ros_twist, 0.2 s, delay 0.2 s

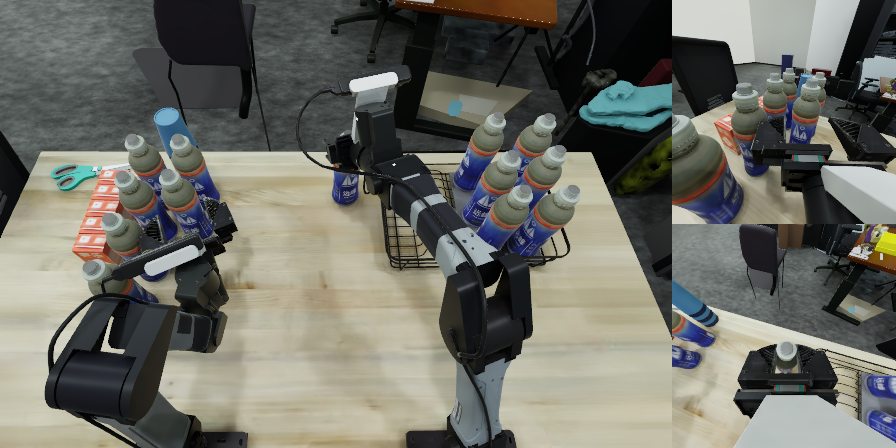R 581 -42 211, 80 26 -54, 31 -95 1, 38. L 424 294 170, 90 43 4, 43 -90 3, 91. Camera -2 -5 848, 50 -2 -86, -1 -100 1

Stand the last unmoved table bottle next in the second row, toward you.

right_twist: {linear: {x: -0.032, y: -0.003, z: 0.039}, angular: {x: -0.04, y: 0.09, z: 0.23}}
right_gripper: {position: 0.000}
left_twist: {linear: {x: -0.032, y: -0.132, z: 0.035}, angular: {x: 0.00, y: -0.01, z: -0.55}}
left_gripper: {position: 0.092}
